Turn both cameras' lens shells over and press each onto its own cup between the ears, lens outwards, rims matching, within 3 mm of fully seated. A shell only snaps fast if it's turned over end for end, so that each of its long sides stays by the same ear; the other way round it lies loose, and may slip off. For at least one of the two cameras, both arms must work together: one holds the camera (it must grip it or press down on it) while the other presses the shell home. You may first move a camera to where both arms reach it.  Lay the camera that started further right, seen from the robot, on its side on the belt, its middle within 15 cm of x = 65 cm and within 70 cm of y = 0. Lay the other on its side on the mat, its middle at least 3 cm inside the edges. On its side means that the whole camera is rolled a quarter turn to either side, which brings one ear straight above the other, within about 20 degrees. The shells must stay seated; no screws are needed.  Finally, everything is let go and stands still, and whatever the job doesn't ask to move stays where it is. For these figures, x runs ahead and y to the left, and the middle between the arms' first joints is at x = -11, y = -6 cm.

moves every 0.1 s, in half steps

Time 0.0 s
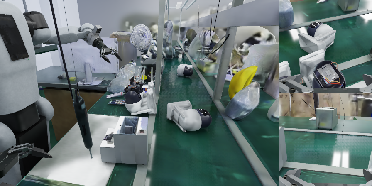C523 R439589324596527496496500400102e281537333 L469553489568557453444498417102e330521515

L517512489505510498460
L536524477510520495460
L562544460517534496460e590450568
L581556450523542496476e628438581
L589562446533544504488
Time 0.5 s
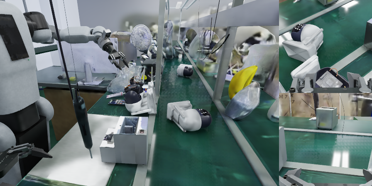C523 R439589324596527496496500400102e281537333 L481561480559560446427510433053e346514526

L593556448540542509495
L591540447546538515500
L588528450550532521500
L578512459550526519500
L565506469550520519500
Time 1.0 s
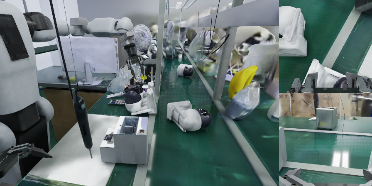C523 R439589324596527496496500400102e281537333 L502571467531588463407519468049e397503533

L549504484547518516500
L539502493544518513500
L521508519547520507500
L510512536551524500500e557438464
L494512538539522498500e522456483
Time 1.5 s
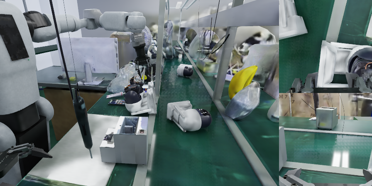C523 R439589324596527496496500400102e281537333 L510574470520598503402520498049e425491523

L484510537529520496500
L488506521513510499500
L491504501
hold
hold
L510518502
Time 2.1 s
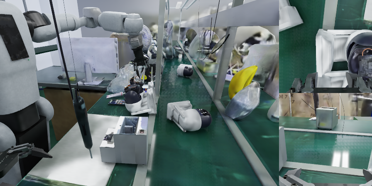C523 R439589324596527496496500400102e281537333 L509575474521597511402521506049e425489522

L520536503
L531558508
L535570509
L528566511
L519556512e523500483
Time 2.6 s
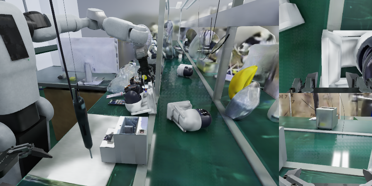C523 R439589324596527496496500400102e281537333 L515588475521597511402521506049e431491519

L514546509e518498486
L511542511
L508534507
L504530506
L505516504
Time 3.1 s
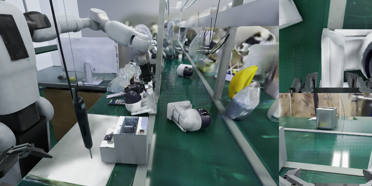C523 R439589324596527496496500400102e281537333 L518597476521597511402521506049e434492517

L502506501
hold
hold
hold
L502500501500500500460
L502500501500500500460
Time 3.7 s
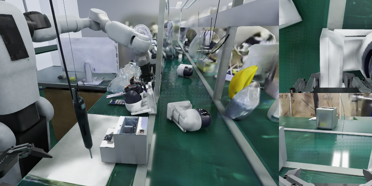C523 R439589324596527496496500400102e281537333 L518598476521597511402520506038e434492517

L502500501500500500463
L502500501500500500464
L502500501500500500464
R497498525504490501500 L497486497
R496498550507478505500 L495472492
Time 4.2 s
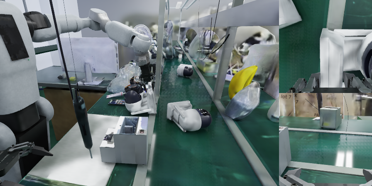C523 R438589328596528501501502400102e282537330 L518597476521597511402520506038e434492517

R491496586510462508500e504480422 L486452475500502500490
R489494613514450509500e514488402 L477442464500506500490
R486496627515446512500 L459460439500516500490
R489494624513446511500 L446480422500524500490
R490494627510446512500 L433496411502530501490
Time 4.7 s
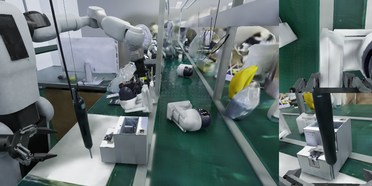C523 R435590357582535545542517411102e289538309 L509589463522597509404520518038e433488517

R491496625510446512500 L433498411502530501490
R495492626511448511500 L432496408500530500490
R496498623507450511500 L436494409500528500490
R504490624503456510500 L437490407502528501490e527458468
R515480623500462506500 L437490407502528501490e536394434
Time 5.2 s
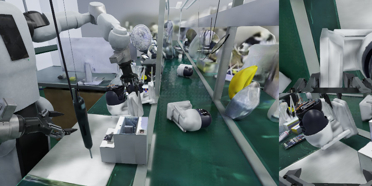C523 R433589389550540577573529438102e314558293 L492589440522597504411519542038e438483511

R527468615498474499500 L445504430503524499490e533394425
R534462603497482497500e628578508 L456520451503520497490
R534458590495490496500e673524433 L471536474502510501490
R536458580491494495500 L485540488e524490464
R522476555489494494500 L495534502e517490472
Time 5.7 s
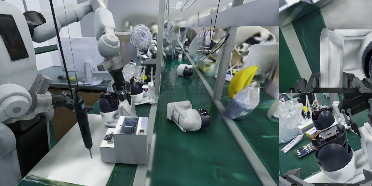C523 R442580412543543580579525444102e351570285 L485596430523597502416519551038e445469498

R515478540492496493500 L499524504
R507490522e563488486 L501512503
R501496509e529492492
hold
hold
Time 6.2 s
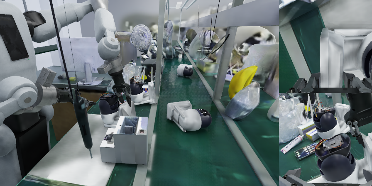C523 R443578416543544579580522444102e365568282 L485598430523597503416519551038e446469496

hold
R507510509505498491500
R516520519512496481500
R522546526513494473500e506490489
R526556533515494467500e507502503
R526566533515492465500
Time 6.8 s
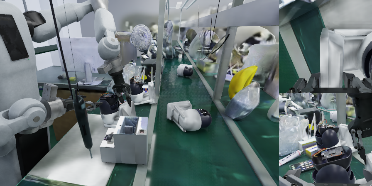C523 R449583423547521586586508450102e366568282 L485598430523597503416519551038e446469496

R527564536517492466500
R532560544515496472500
R535550554511496476500
R532530557505498487500
R532516551502500494500
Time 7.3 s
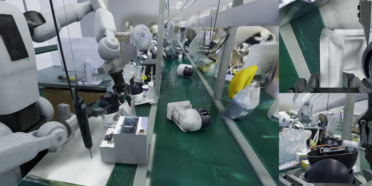C523 R456592435546501589588494454102e371576294 L485598430523597503416519551038e446469496

R528500549
R526502549e519524550
R523500541e513520544
R520500533
R511502517
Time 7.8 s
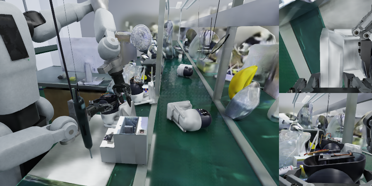C523 R462592445546500589588494454102e376581304 L485598430523597503416519551038e446469496

R504502506
hold
hold
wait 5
R502500501499500497460
R502500501499500497460
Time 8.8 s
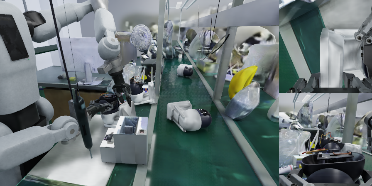C523 R462592445546500589588493454094e376581305 L485598430523597503416519551038e446469496

R500498500500500500460
R500498500500500500460
R500498500500500500460
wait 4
R492490503
R482482508499500497490
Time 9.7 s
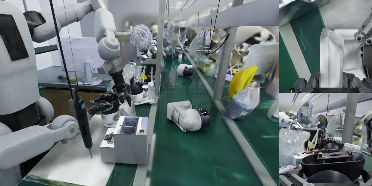C523 R462591446547501588588492453094e376581304 L485598430523597503416519551038e446469496

R468468516495500492490
R461462519492498488490
R460448521478498457490
R463444518463498428490
R466440517458496418490
